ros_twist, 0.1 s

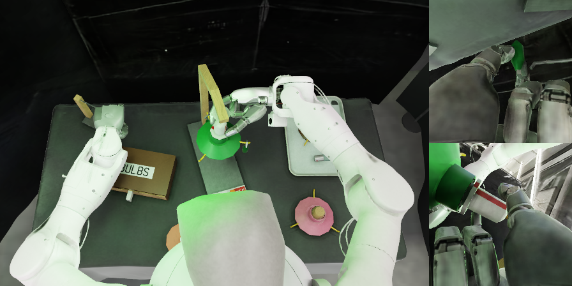R 460 3 325, -69 65 -31, -71 -67 20, 45, tips -52 -67 200, -49 -122 200, -26 -78 97, -6 -80 91, 13 -86 81. L 601 324 116, 39 7 -92, 86 31 40, 13, tips -41 86 191, -43 108 193, -25 79 97, -4 81 92, 15 86 82. Camera 48 38 1169, 40 -2 -92, -3 -100 0

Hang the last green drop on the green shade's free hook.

right_twist: {linear: {x: 0.000, y: 0.000, z: 0.000}, angular: {x: 0.00, y: 0.00, z: -0.05}}
right_gripper: {position: 0.048}
right_thumb: {thumb_x: 0.000, thumb_y: 0.000, thumb_z: 0.000}
right_index: {index_x: 0.000, index_y: 0.000, index_z: 0.000}
right_middle: {middle_x: 0.000, middle_y: 0.000, middle_z: 0.000}
right_ring: {ring_x: 0.000, ring_y: 0.000, ring_z: 0.000}
right_little: {little_x: 0.000, little_y: 0.000, little_z: 0.000}
left_twist: {linear: {x: 0.000, y: 0.000, z: 0.000}, angular: {x: 0.00, y: 0.00, z: 0.00}}
left_gripper: {position: 0.004}
left_thumb: {thumb_x: 0.000, thumb_y: 0.000, thumb_z: 0.000}
left_index: {index_x: 0.000, index_y: 0.000, index_z: 0.000}
left_middle: {middle_x: 0.000, middle_y: 0.000, middle_z: 0.000}
left_ring: {ring_x: 0.000, ring_y: 0.000, ring_z: 0.000}
left_little: {little_x: 0.000, little_y: 0.000, little_z: 0.000}
